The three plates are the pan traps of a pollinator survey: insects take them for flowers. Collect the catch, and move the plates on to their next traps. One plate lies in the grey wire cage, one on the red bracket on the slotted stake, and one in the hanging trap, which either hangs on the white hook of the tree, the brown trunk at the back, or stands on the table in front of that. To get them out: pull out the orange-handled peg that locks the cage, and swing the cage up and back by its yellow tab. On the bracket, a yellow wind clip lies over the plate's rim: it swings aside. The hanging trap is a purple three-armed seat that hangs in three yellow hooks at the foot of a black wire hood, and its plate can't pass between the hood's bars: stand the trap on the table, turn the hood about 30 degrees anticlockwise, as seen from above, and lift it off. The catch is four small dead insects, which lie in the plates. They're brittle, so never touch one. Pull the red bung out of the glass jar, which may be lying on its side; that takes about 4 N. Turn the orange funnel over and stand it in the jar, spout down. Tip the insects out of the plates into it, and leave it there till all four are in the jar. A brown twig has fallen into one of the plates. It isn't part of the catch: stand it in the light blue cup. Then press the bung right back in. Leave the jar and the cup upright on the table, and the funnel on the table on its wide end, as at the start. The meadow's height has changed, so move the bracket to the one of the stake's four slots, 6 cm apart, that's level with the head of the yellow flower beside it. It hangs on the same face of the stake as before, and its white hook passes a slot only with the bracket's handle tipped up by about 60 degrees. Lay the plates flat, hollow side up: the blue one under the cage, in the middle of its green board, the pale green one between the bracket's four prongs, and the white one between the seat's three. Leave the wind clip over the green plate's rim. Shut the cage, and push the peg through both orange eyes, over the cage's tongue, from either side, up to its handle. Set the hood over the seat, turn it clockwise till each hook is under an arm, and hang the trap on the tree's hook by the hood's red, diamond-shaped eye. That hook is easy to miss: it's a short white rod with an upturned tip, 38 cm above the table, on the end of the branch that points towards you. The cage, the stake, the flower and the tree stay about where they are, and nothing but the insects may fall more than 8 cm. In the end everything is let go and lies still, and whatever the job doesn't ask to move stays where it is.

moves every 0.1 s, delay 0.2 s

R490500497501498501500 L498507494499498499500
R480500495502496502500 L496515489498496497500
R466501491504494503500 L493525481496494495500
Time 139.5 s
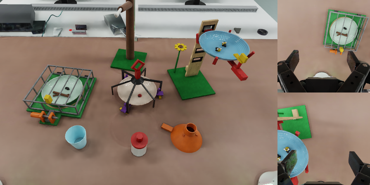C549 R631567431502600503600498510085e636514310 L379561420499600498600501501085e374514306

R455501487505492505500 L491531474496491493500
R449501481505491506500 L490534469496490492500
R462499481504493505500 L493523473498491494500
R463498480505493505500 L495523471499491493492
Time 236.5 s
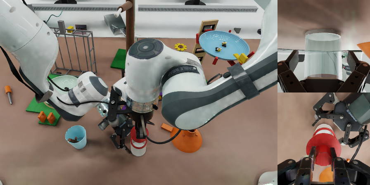C549 R510641328500600500496500600024e616519316 L512670327563551442568500573085e411539332

L501499499
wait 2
R497497493 L496494504
R494493486 L491489508
R489491472 L487485513
R486489463 L482481517
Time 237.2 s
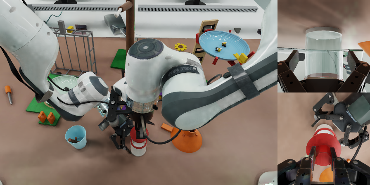C549 R510641328500600500496500600024e616519316 L512670326563550441568500573085e411539332

R486489461 L481480518
R485491458501503499490 L479479516
R486494457502503498490 L478479514
R486495457502503498490 L477480511
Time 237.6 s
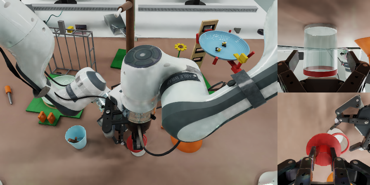C549 R507639317499600499494501600024e615518314 L510666331563550441568500573085e408538332

R487505460502503498490 L476477513
R488515464502503498490 L475474515
R489522469502503498490 L476472516
R489531476 L477467520
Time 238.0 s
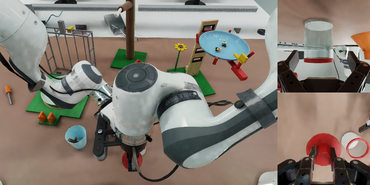C549 R504639302499600499494501600024e612519312 L507662335563549441568500573085e405535331

R489538481 L477462523
R489543484 L478459525
R491536489 L482467519
R492536491 L484466521
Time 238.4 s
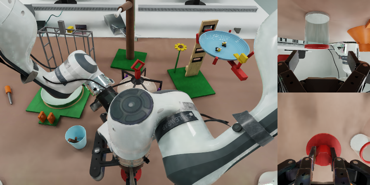C549 R504646295500600501495499600024e607521312 L503653342563549440569500573085e401531329

R492536494 L486465522
R492537496 L485461527
R493531495 L488468523
R493529495 L488468523
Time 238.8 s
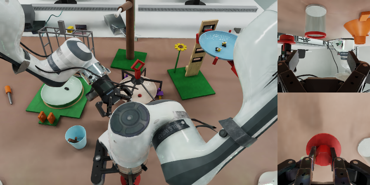C549 R503654294500600500496500600024e602525317 L499644348563550440569501573085e397527325

R493525496 L489470520
R493523497 L489471519
R493522497 L490473518
R493520497 L490476516
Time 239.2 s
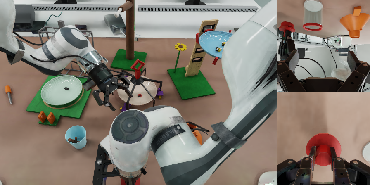C549 R503661293500600499496501600024e598528319 L496636354563550441568501573085e395525324

R493518497 L492482512
R493517497 L493485510
R493517497e486511503 L493486508
R493517497 L493486508
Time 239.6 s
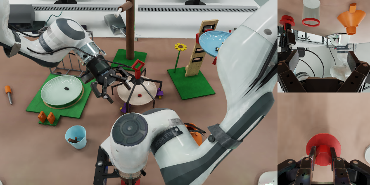C549 R503663293500600499496501600024e597529320 L495631358563550441568501573085e393524323

R494517497 L493485508
R495517496 L493485508
R495517496 L493485508
R495516497 L494487507
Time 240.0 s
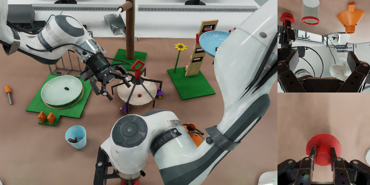C549 R503665293500600499496501600024e596530320 L494629360563550440568501573085e393524323

R494515497 L494490505
R494514497 L495492504
R494513497 L495493502
R495512497 L495493502
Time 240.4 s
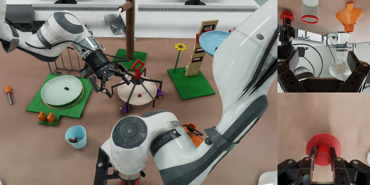C549 R503666293500600499496501600024e595530320 L494627362563550441568501573085e393524323

R495512497 L495493502
R496511497 L495493502
R496509498 L495493502
R497508499 L495494502
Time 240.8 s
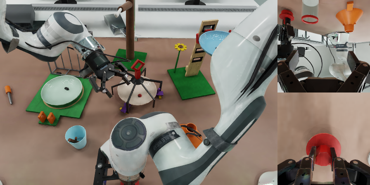C549 R502667293500600499496501600024e594531321 L494627362563550441568501573085e393524323

R498507499 L496495501
R498505499 L498498500
R498504500
R499504500 L499502498
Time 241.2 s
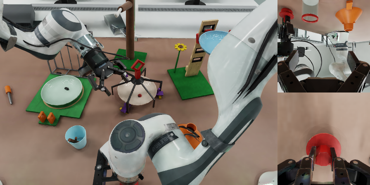C549 R502669293500600499496501600024e593532321 L493625362563550441568500573085e392523322

R499504500 L499502498
R500504500 L499502498
R500504500 L499502498
R500504500 L499502498
R500504500 L499502498
R500504500 L500502498
R500504499 L500502498
R500503499 L500502499
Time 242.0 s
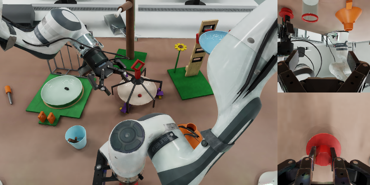C549 R501669293500600499497501600024e593532321 L493625362563550441568500573085e392523322

hold
hold
hold
hold
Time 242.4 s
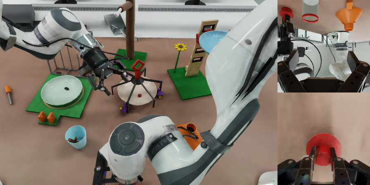C549 R501669292500600500497500600024e592533321 L493625362563550441568500573085e392523322

hold
hold
R501500501500500500524
R500500501500500500524
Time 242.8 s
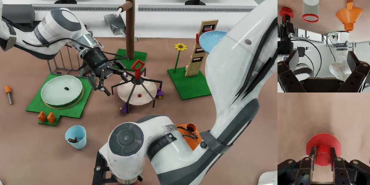C549 R501669292500600500497500600024e592533321 L492625362563550441568500573085e392523322

R500500501500500500524
R500500500500500500517
hold
hold
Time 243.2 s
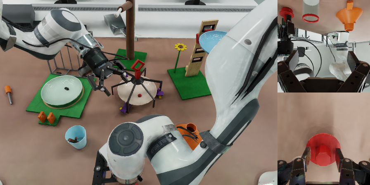C549 R501669293500600500497500600046e592533321 L492625362563550441568500573085e392523322

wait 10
R500491500
R500482500
R503466502
R507451505
R520440516500504498500
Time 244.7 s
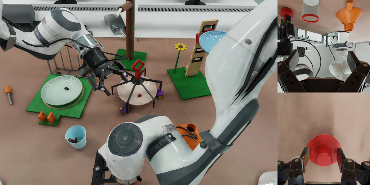C549 R500668292500600500497500600048e593532321 L492625362563550441568500573085e392523322

R531434527500505497500
R544440539501507496507
R555449546502509496507
R559467547503509495511
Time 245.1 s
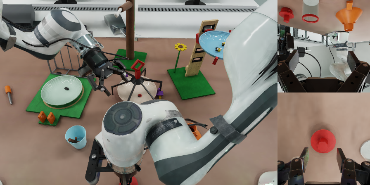C549 R501652294501600497502503600048e601526318 L492625362563550441568500573085e392523322

R559482546504509495505
R556493544505509495500
R553499545506509494505
R550501548508509493500e504496419
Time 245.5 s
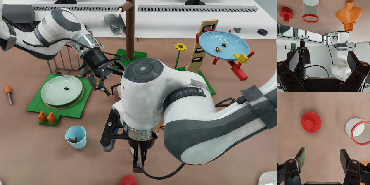C549 R513639305503600491513508599059e615516304 L492625362563550441568500573085e392523322

R546499546507509494500
R543499542502509493500
R541500538498509492500
R540501536496509491500
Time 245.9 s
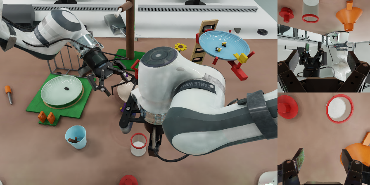C549 R526639318510599496523502597064e617513285 L492625362563550441568500573085e392523322

R540503537495509490508
R539503538495509490508
R536503536494510489508
R533505534493511490505
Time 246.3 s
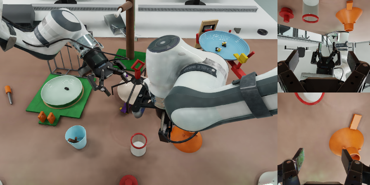C549 R538640329520598493532500595068e618513287 L492625362563550441568500573085e392523322

R531507532492511490505
R528508529491511491505
R518507519492508495500
R514513510493506497500e507508540
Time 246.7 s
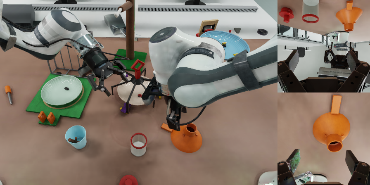C549 R550641340532594489541496591077e619514299 L492625362563550441568500573085e392523322

R512516504495504498500
R513517502497503497500
R512516500498502497500
R511514498
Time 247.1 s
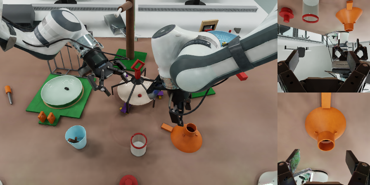C549 R555644345535592481548500588077e621516312 L493625362563550441568500573085e392523322

R509514496
R508513496
R507513496
R506514496
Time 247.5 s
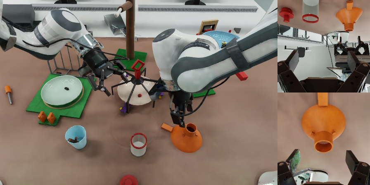C549 R558648345537591479549500587077e622517316 L493625362563550441568500573085e392523322

R505515496
R504515496
R503512497
R502509497
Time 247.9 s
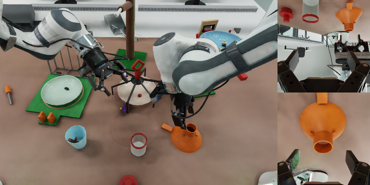C549 R559650345538590479549500587077e622518318 L493625362563550441568500573085e392523322

R501507498
R501506499
R501506499
R501506499
R501506499
R502506499
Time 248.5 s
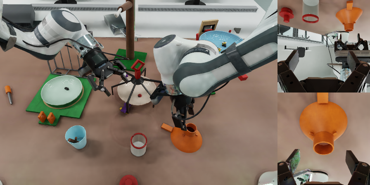C549 R560651344538590479549500587077e622518318 L493625362563550441568500573085e392523322

R502504499
R501502500
hold
hold
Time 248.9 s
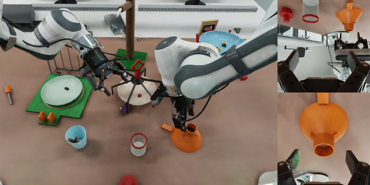C549 R560653344537591479549500587077e622518319 L493625362563550441568500573085e392523322

hold
R502504499
R504508498
R506513497
R507516496
R504513496
R503512496
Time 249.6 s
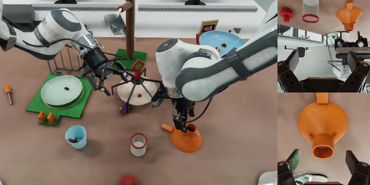C549 R561655344537591480549500587077e622518319 L493625362563550441568500573085e392523322

R503510496
R503510497
R503507498
R503507498
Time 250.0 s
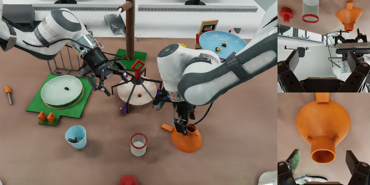C549 R563659343537591479549500587077e622519321 L493625362563550441568500573085e392523322

R503507498
R503509497
R502507497
R501505498
